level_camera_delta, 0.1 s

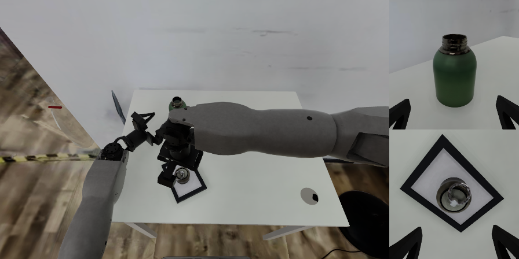R -41 568 260, -1 100 1, -94 -1 34, 75. L -137 610 465, 67 5 74, 74 0 -68, 89. Camera 681, 0 82 57, 100 0 0

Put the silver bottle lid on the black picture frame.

R502498497499500500501 L500500500500500500501
